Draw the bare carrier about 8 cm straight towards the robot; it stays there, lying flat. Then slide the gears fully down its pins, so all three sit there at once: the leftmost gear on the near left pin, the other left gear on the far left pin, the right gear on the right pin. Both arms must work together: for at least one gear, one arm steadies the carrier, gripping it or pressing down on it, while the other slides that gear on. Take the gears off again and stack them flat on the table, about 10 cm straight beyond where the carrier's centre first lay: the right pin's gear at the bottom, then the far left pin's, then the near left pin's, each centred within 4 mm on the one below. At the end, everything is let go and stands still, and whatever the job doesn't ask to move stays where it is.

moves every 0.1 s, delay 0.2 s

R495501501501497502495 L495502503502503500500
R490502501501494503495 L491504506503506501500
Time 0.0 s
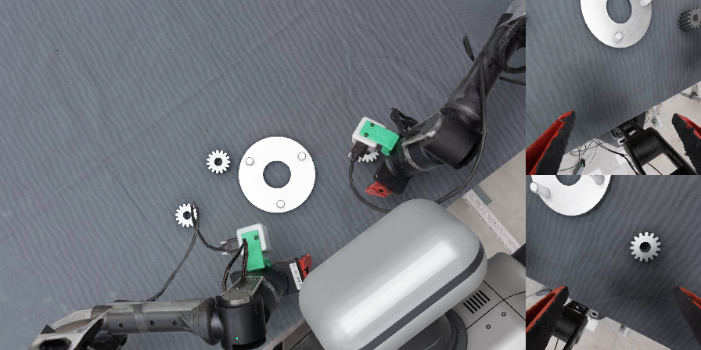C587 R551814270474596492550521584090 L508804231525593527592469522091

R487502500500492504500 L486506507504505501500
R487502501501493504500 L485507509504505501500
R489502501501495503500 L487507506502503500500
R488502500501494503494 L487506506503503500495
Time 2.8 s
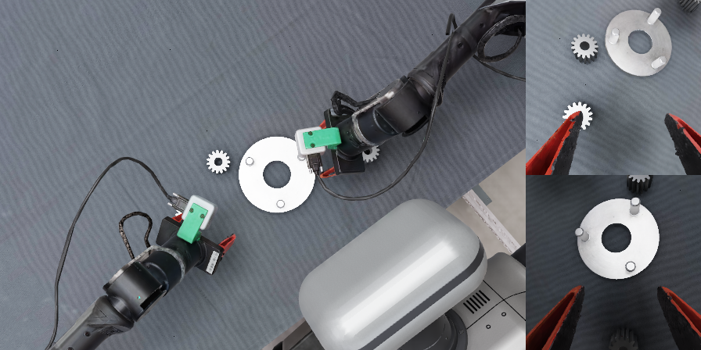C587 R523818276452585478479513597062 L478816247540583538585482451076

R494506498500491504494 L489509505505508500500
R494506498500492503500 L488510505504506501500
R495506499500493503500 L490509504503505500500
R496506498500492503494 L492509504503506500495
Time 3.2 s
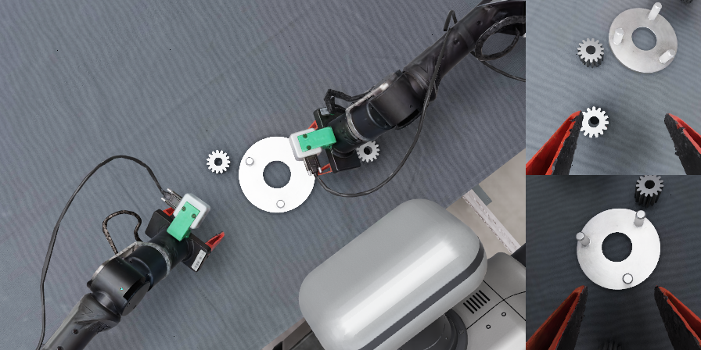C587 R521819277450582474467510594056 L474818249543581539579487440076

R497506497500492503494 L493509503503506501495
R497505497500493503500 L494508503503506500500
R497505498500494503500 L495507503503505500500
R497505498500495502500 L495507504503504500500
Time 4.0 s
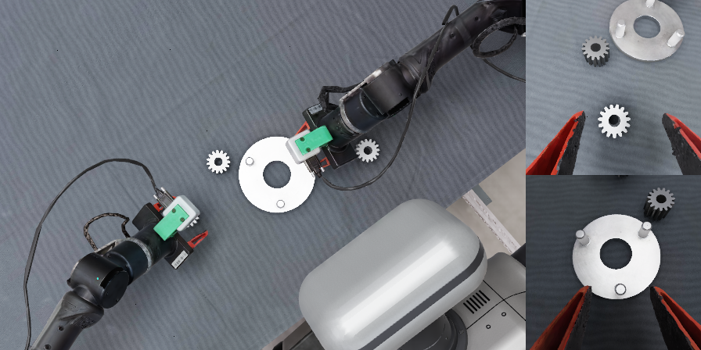C587 R518821277448579467448502586047 L469822251549578539567496425072

R499504498500495502500 L499506502502504500500
R499505498499495502500 L499506503503505500500
R500504497499497501500 L500505503502503500500
R500504498499499500494 L501506502500501499495
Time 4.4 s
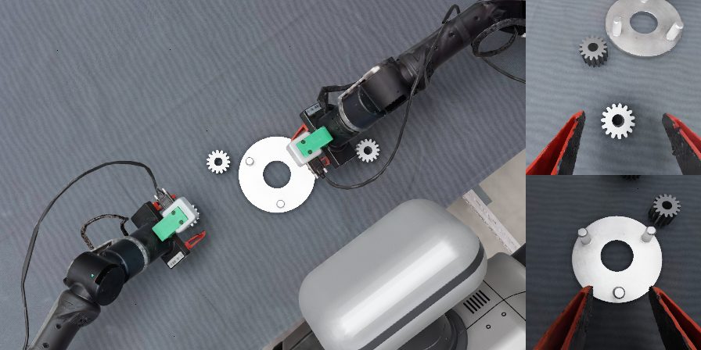C587 R517822277448577464443500582047 L468824251550577538562499421072

R500504497499499500494 L501506502500501499495
R500505497499498500500 L500507502
R500506497 L501507502501501500500
R499505497500499501500 L501507502
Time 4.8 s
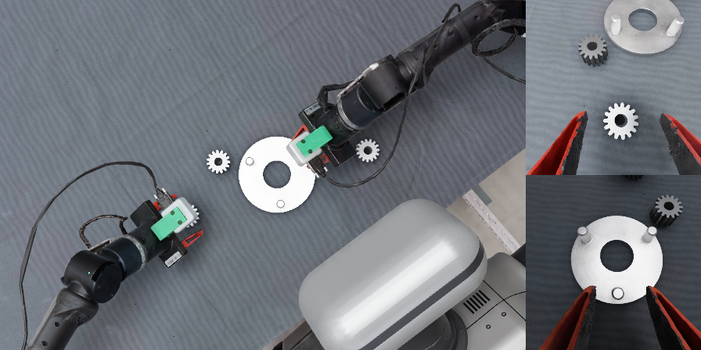C587 R517823277448577463441499581041 L468825251551577538561499420067

R499505496 L501507502
R499504496 L501506502
R499503496 L501504502
R499502497 L501503502
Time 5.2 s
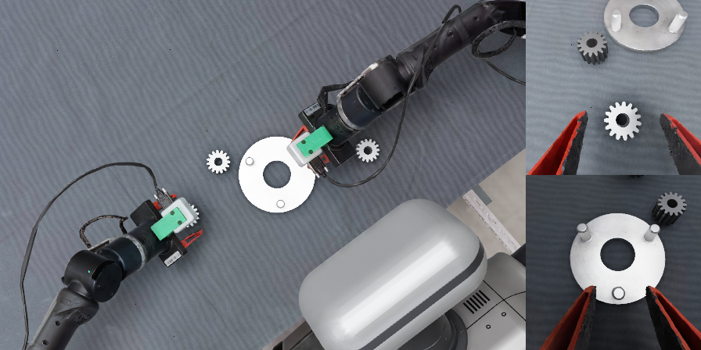C587 R517825277448577463441499581041 L468827251551577538560500420067

R499502497 L501502502
R499502497 L501502502
R499502497 L501502501
R500501498 L501502502
L502502502
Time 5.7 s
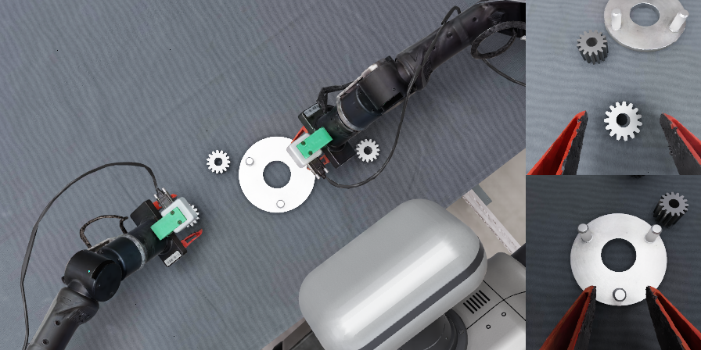C587 R517825276448577463441499581041 L468827251551577538560500420067

L502502501
L501502502
L501502502
L501502501
L501502501
L501502502
R500506500 L502508502
R499512500 L502514502
R500514500 L502516501
R499513500 L502516501
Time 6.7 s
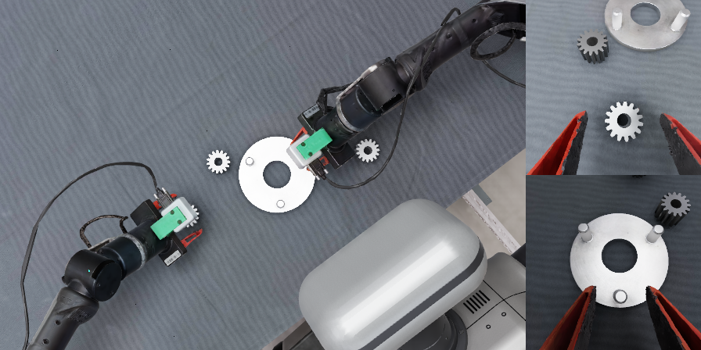C587 R517828276448577462441499580041 L468829251551577538560499420067

R499514500 L502517502
R500514500 L502516502
R500508499499499500460 L502511502501501500461
R500502499499499500460 L502506502501501500461
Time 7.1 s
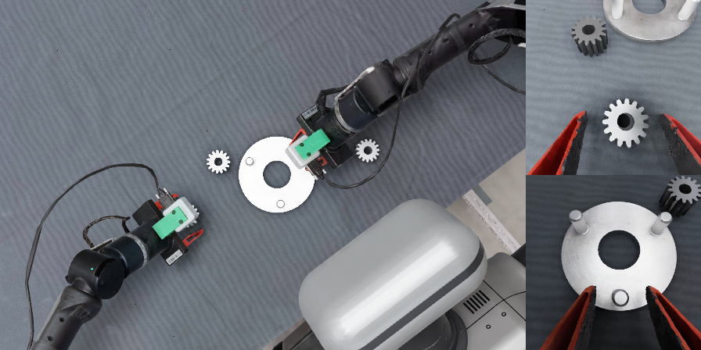C587 R517833276448577462440499580034 L468834251552577538560499420060

R499500500499500499474 L501503501500500500475
R499500500500500499487 L501503501500500500487
R500500500500501500487 L501503501500500500487
R499499500500501500487 L502503502500500500487
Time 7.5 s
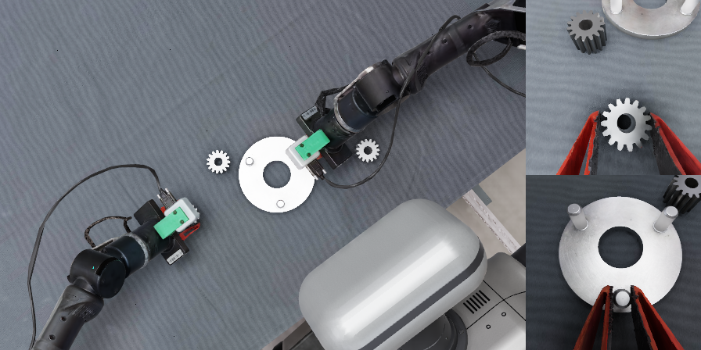C587 R517833276448576462440499580014 L468835252552577538560500420042

R501500499 L501496502
R502500498 L501491501
R503500497 L501486502
R504501497 L501482503
R505501496 L499482503
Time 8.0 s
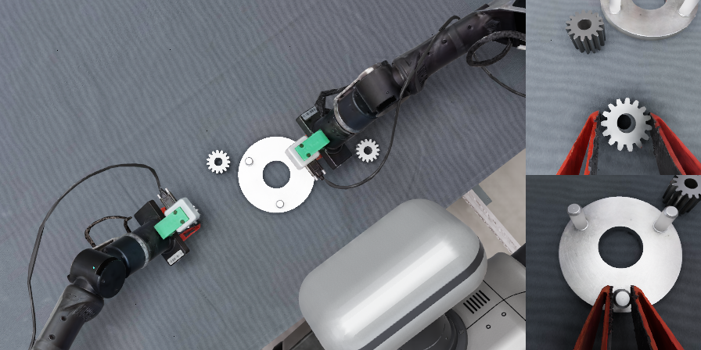C587 R516833276447576462440498580014 L469833251552577537560498420042

R504501496 L498488503
R505501494 L501488502
R507501493 L504485501
R506501494 L503487502
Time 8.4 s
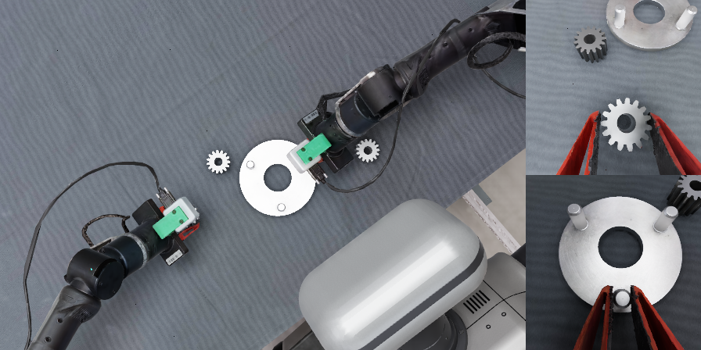C587 R517833274447576462440498580014 L469828251552577537560499420042

R507501493 L503489502
R508501492 L507489501
R509501490 L512490500
R509501491 L513491500
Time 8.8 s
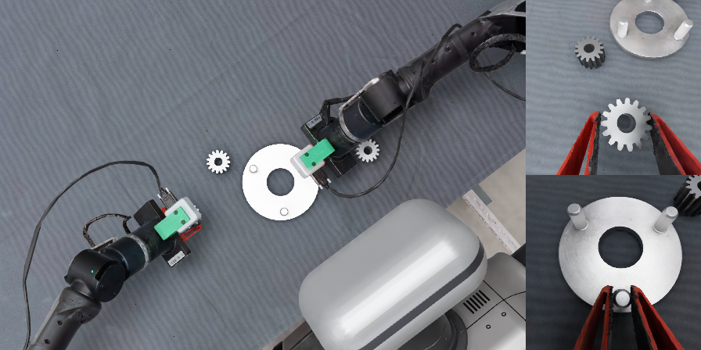C587 R519833272447576462440498580014 L470824251552577537560498420042

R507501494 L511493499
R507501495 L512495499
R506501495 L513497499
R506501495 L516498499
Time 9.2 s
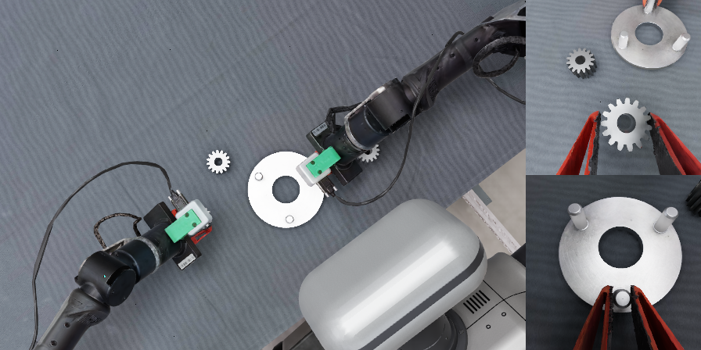C587 R521833269447576462440498580014 L475822250551577538560499420042

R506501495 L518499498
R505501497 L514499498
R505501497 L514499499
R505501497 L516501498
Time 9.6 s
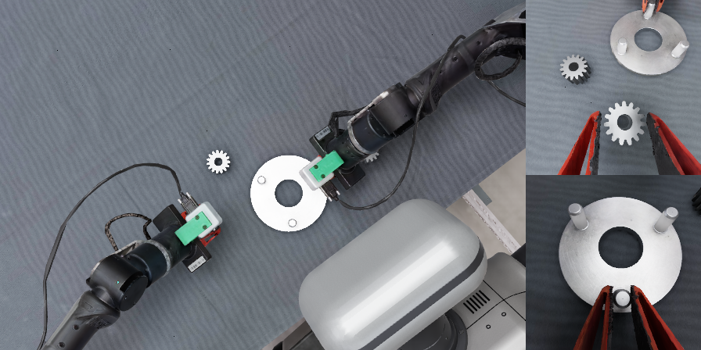C587 R522833267447576462440498580014 L479821249551577539561500420030

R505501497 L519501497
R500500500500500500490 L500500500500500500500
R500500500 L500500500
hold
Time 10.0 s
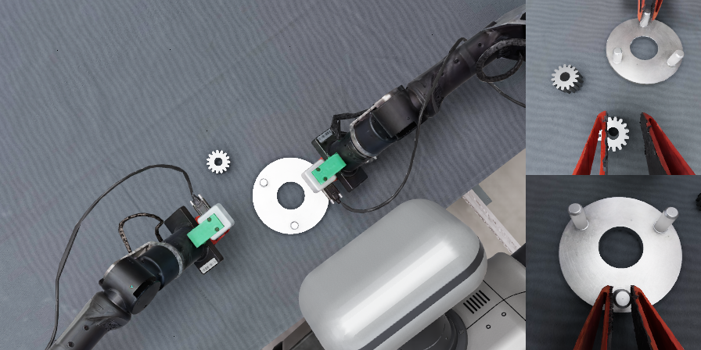C587 R523833267447576462440498580014 L484820248552577538560500420029

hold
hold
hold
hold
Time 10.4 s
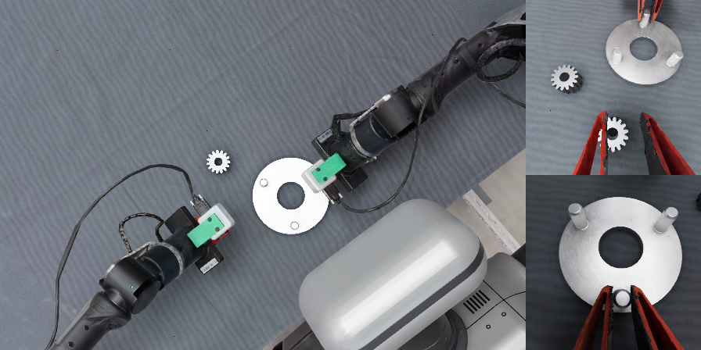C587 R523833267447576462440498580014 L483820249551577539561500421029

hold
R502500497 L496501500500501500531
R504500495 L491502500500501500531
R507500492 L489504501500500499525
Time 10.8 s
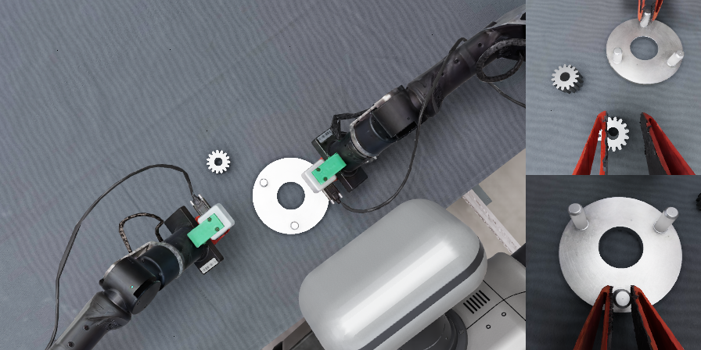C587 R523833267447576462440498580014 L483820249551577539560501420041

R509500490 L489505502500499500510
R509500489 L491507502
R508500490 L493508501
R508500491 L496512500
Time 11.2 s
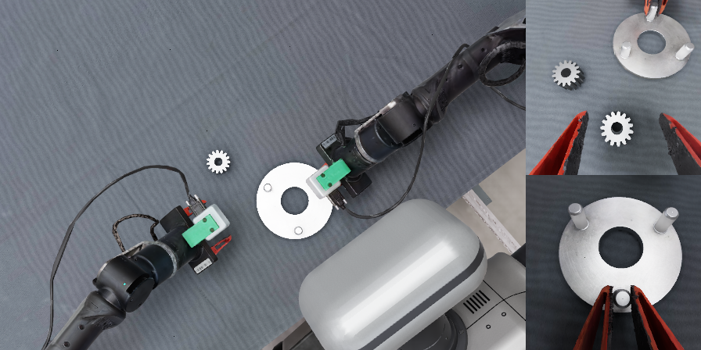C587 R526833263447576462440498580014 L480822249551577538559501419066

R507500492 L498515500
R506500493 L499516500500500498500
R504500496 L500516501
R503501498 L501516501
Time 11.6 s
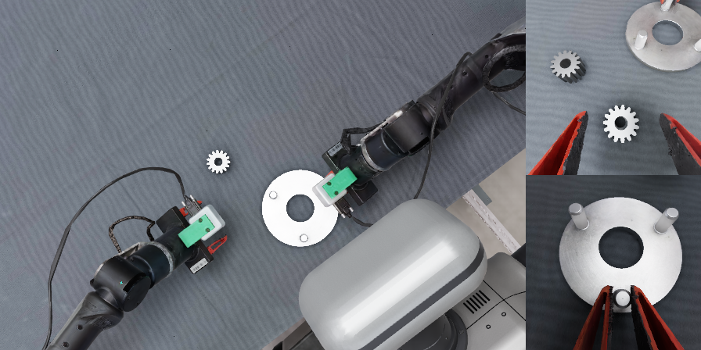C587 R528833260447576462440498580014 L478827249551577538559501419066

L502514501
L501514501
L501516501
L500515501
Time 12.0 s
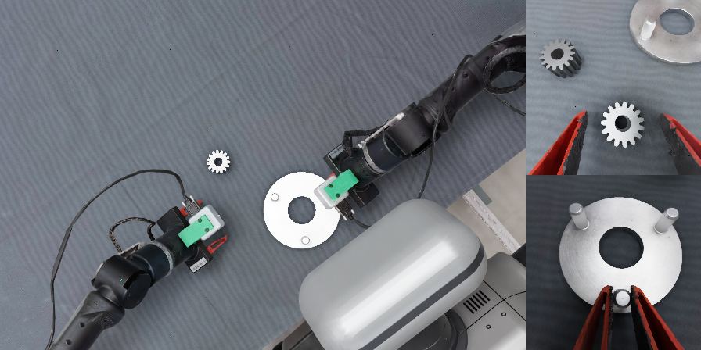C587 R528833260447576462440498580014 L478832248552576538559500419066

L501509501500500500462
L501503501500500500462
L500501502500499500476
L501501501500499500487
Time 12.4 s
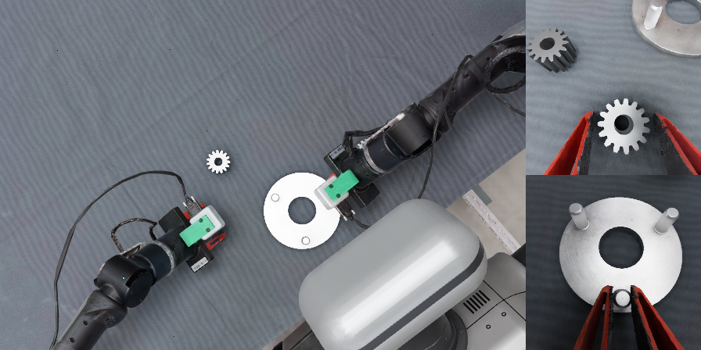C587 R528833260447576462440498580014 L478835248552577538559500419042

L501501501501500500487
L500501501500500500487
L500495500
L501489501
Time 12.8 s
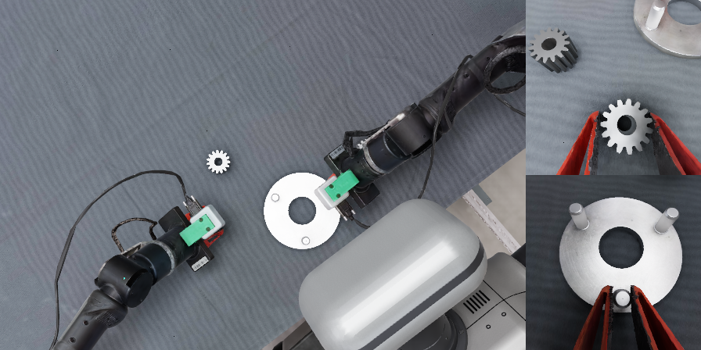C587 R528833260447576462440498580014 L478835249552577538559500420042

L500484501
L499480504
L498480503
L500481502
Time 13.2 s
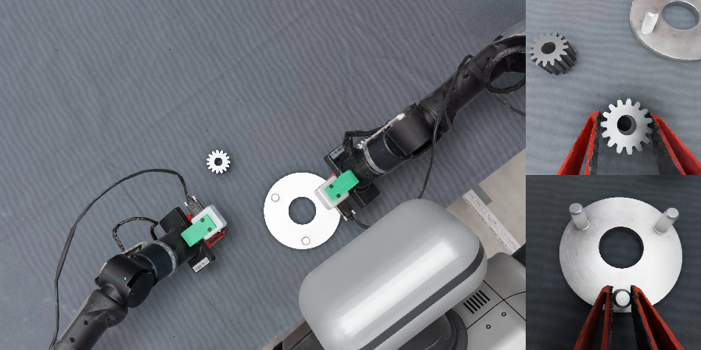C587 R528833260447576462440498580014 L479832248551577537559499419042

L502481502
L502486502
L504488502
L507488500
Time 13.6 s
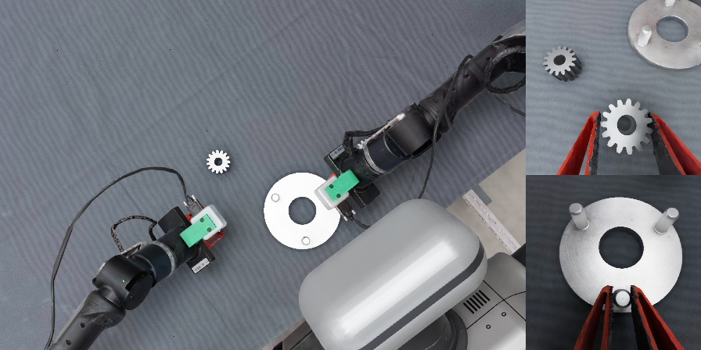C587 R528833260447576462440498580014 L480826248551577537560499420042

L511488500
L512489500
L510492500
L512494500
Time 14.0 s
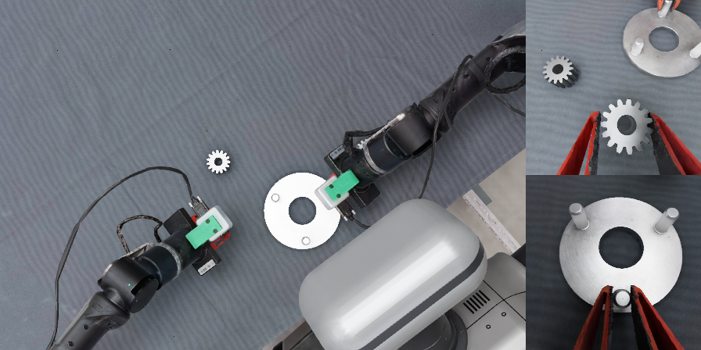C587 R528833260447576462440498580014 L483823247551577537560499420042

L514495500
L517496499
L519496499
L519497498
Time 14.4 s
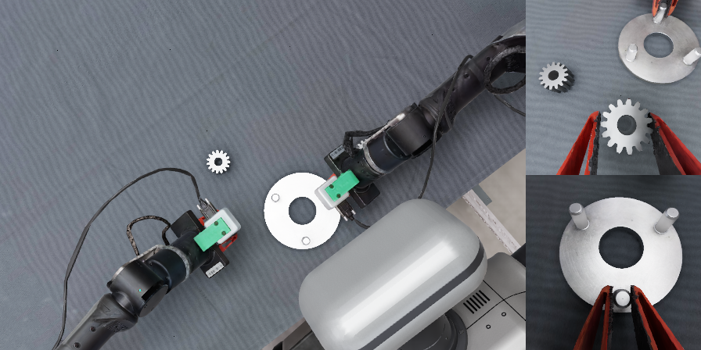C587 R528833260447576462440498580014 L487822246550578538561500420042

L520497498
L520498498
L520498498
L521498498
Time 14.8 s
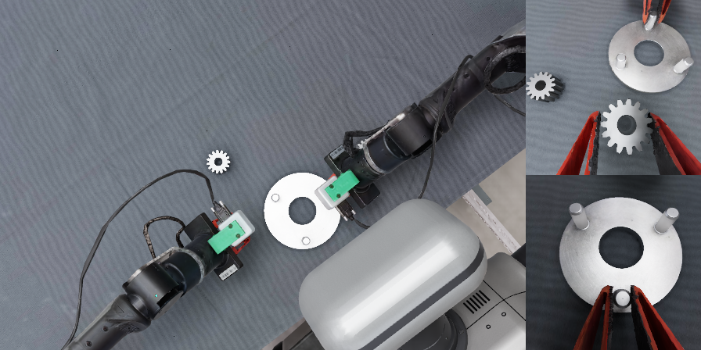C587 R528833260447576462440498580014 L493822245550578538561500421042

L518498498
L519497498501502498490
L518498498
L520498498
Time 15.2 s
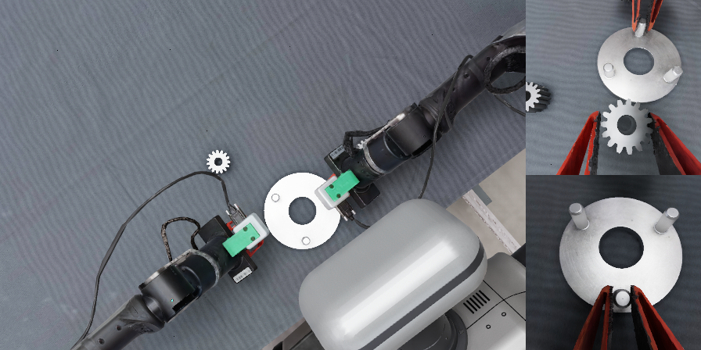C587 R528833260447576462440498580014 L497822244550578538560500420042

L521497498
L522497498
L519497498
L518497498
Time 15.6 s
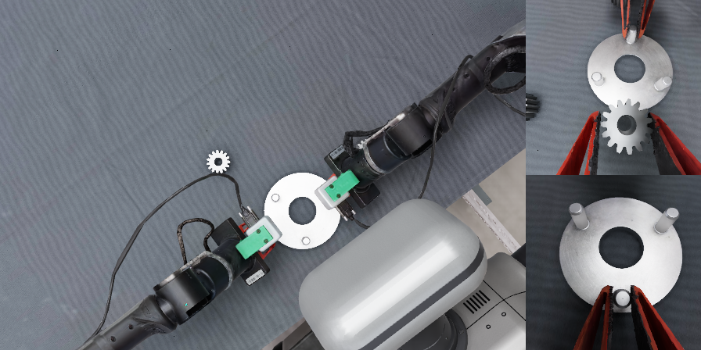C587 R528833260447576462440498580014 L503822243550578538561500420042

L519498498
L520498498
L520497497
L518497498
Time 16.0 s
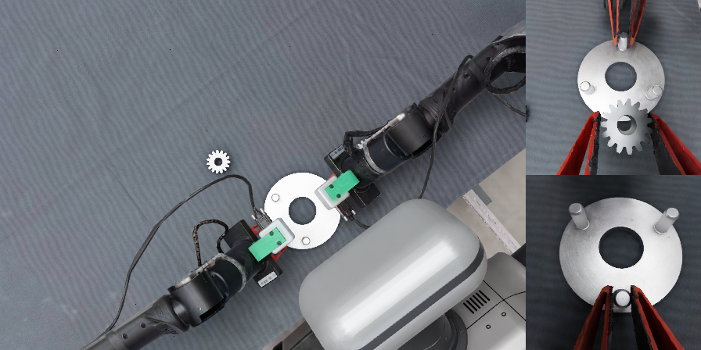C587 R528833260447576462440498580014 L508823242550578538560500420042

L517497498
L513497499
L512498499
L511499499
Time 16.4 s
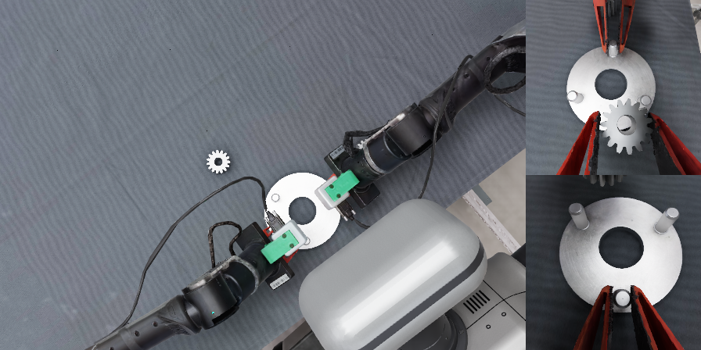C587 R528833260447576462440498580014 L512822242551578538560500420042

L512498499
L513498499
L512498499
L511498499
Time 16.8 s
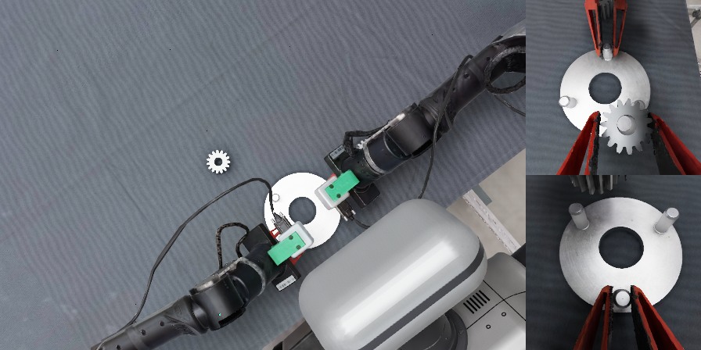C587 R528833260447576462440498580014 L515823241550578538560500420042

L511498499
L510498500
L510498499
L509498499
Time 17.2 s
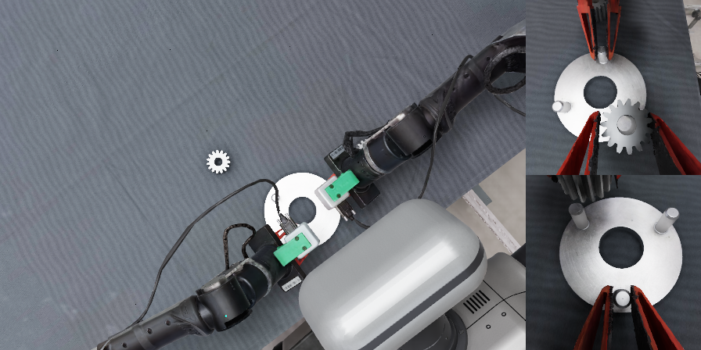C587 R528833260447576462440498580014 L517823241550578538560500420042

L509499499
L509499500
L509499500
L509499500
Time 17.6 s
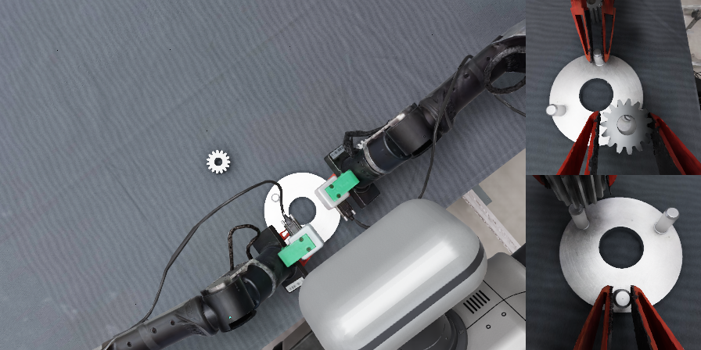C587 R528833260447576462440498580014 L518824240550578538560500420042

L508500500
L507501500
L505501500
L504500501
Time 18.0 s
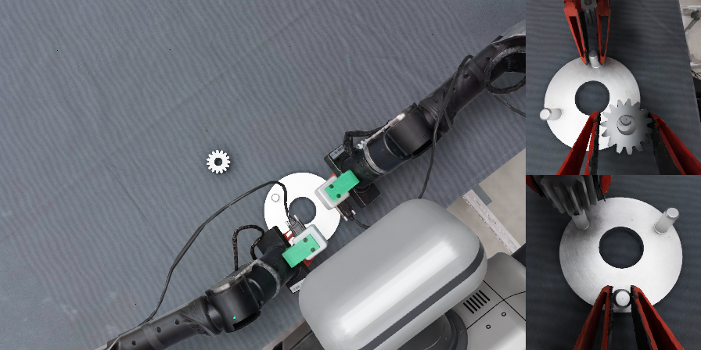C587 R528833260447576462440498580014 L520825240551578538560500420042

L503500501
L503499502
L502499502
L502499502
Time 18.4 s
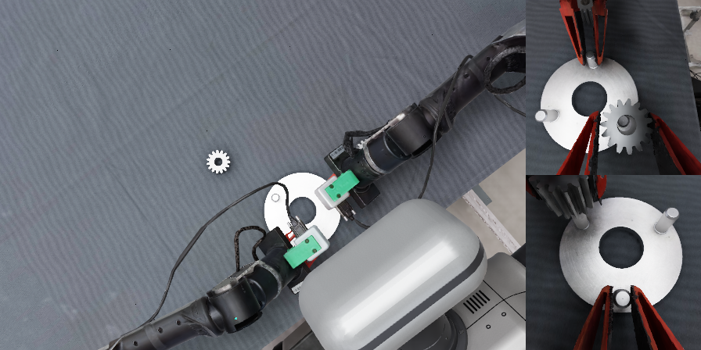C587 R528833260447576462440498580014 L520825240551578538560500420042

L503499501
L503499501
L502499502
L502499502
L502499502
L503499501
L503498501
L502498501
L502500501
L502502500
L502505501
L502506501
L502506501
L502506501
L502506500
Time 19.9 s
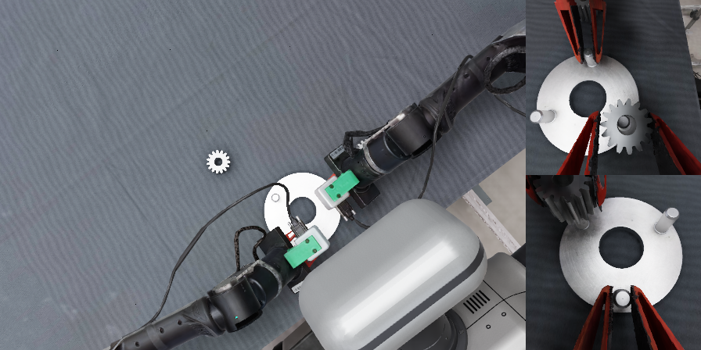C587 R528833260447576462440498580014 L521827240551577538559500420042

L501506500
L501504500
L502503500
L501504500
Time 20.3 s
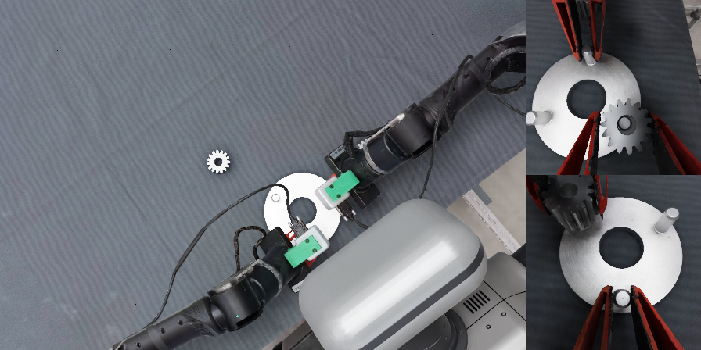C587 R528833260447576462440498580014 L521829240551577538559500419042

L501504500
L501505500
L501505500
L502505500
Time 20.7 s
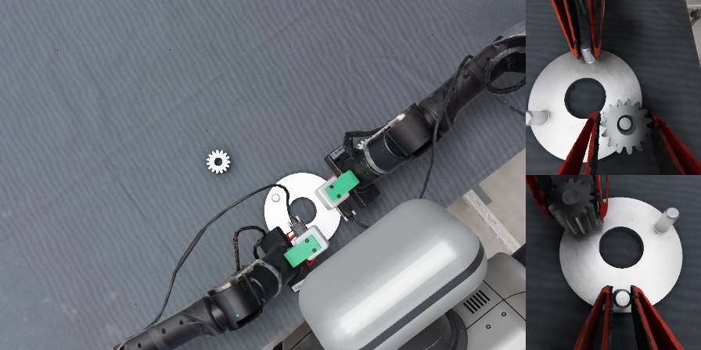C587 R528833260447576462440498580014 L521831240551577538559500419042

L502504500
L501504501
L501504501
L502503500
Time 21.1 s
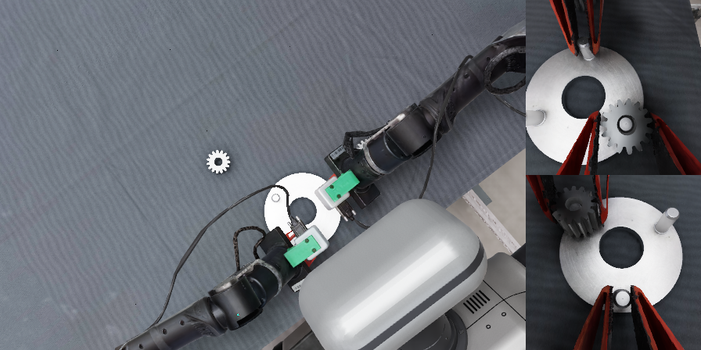C587 R528833260447576462440498580014 L521833240551577538559500419042

L502501500
hold
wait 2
R500499500500500500519 L501500500500500500517
R499499500500500500519 L501500500500500500517
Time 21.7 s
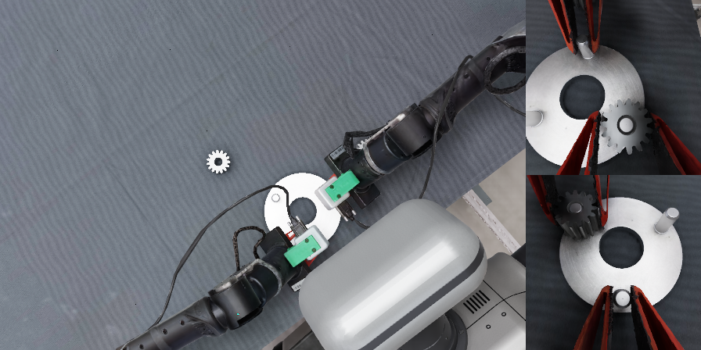C587 R528833260447576462440498580015 L521833240552577538559500419044

R499500500500500500515 L501500501500500500512
R498499500 L500501500
R498498499 L499501500
R498498499
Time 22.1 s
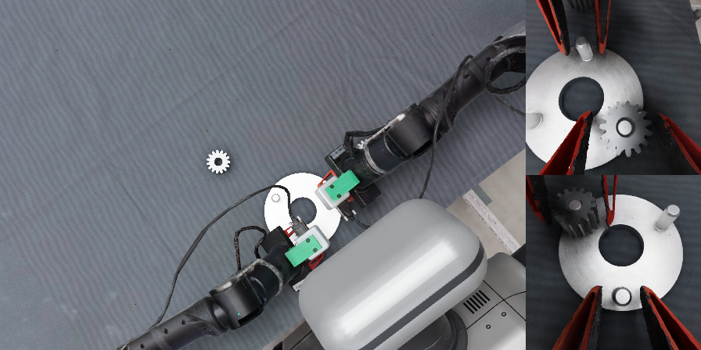C587 R529834260448576462440498580032 L522833240552577538559500419058

R498498500
R498493500 L498495500
R498488499 L498489500
R498485500 L498484501
R497486502 L498486501
R498488503 L496488502
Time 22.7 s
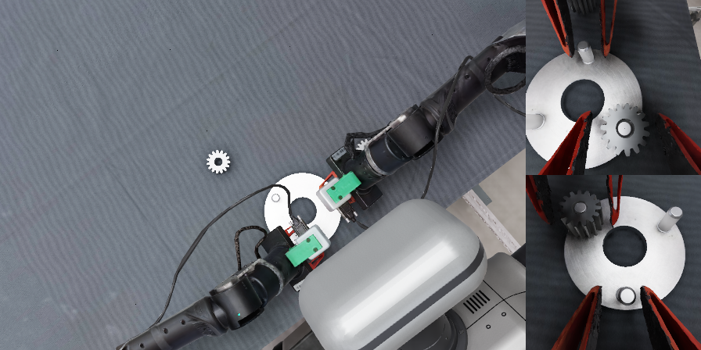C587 R529831259448577462439499580032 L522830240552576538560500420058

R499489502 L495490502
R499489503 L492490505
R500490504 L489491507
R501492505 L487493509
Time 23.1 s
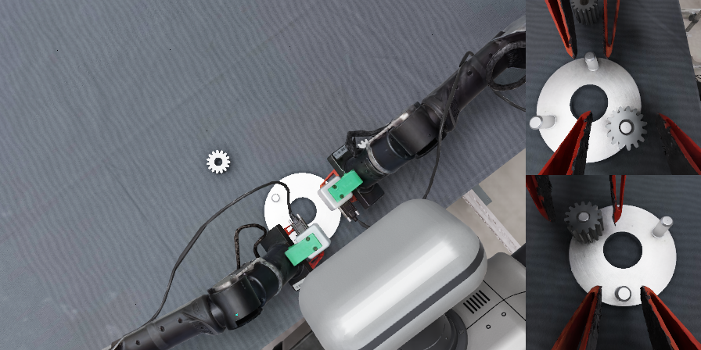C587 R529828260448577462439499580032 L521826241552576538559499419058

R501493506 L485495511
R501493505 L484497511
R500494504 L487498508
R499494503500500502509 L487499508
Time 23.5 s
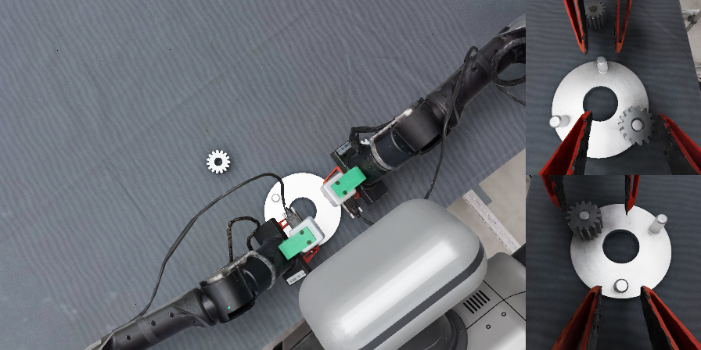C587 R531827262449577462440499580032 L517824245553576538559500419058

R500494503499500502509 L486500509
R500494504499500501505 L483501511
R501495505 L483500511
R500494505 L483500511
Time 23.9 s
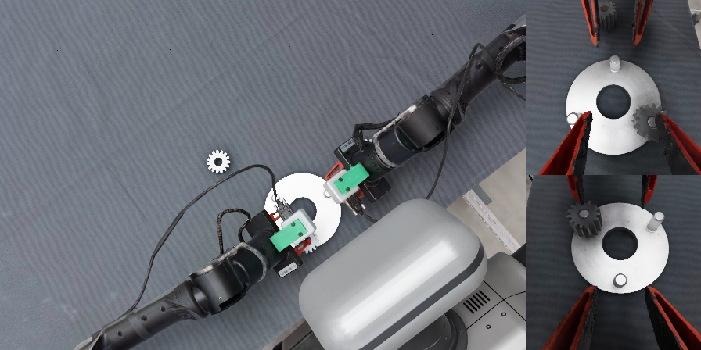C587 R532826262449577462441500581040 L514824248553576538558500419058

R499495503 L487500508
R499495504501499502506 L487500508
R501495505500499502506 L486500509
R502495506 L484500511
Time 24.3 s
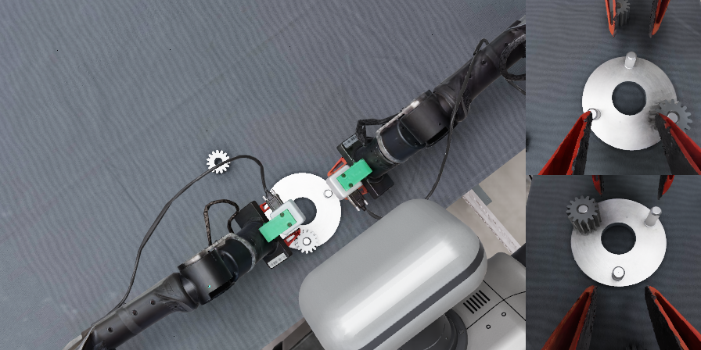C587 R533826264449577462441500580042 L511824251553576538558500419058

R502496507 L483500511
R501496507 L484500511
R500496506 L485500510
R501496507501500502506 L485499510500499501505
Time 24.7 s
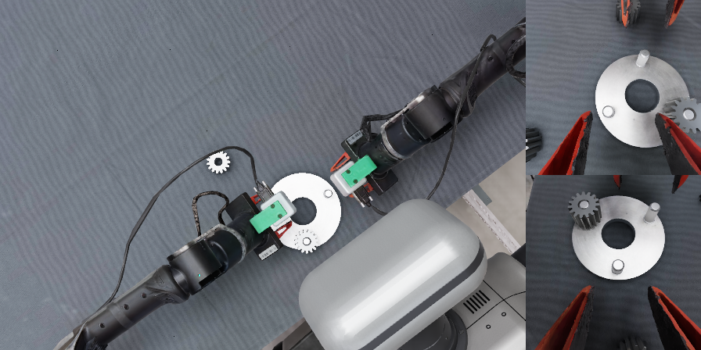C587 R535825265449577462440500580045 L506824255553576537558500419058

R503496508501500502506 L485499510500499501505
R504496509 L484499511
R504497509 L484500511
R503497509 L484499512
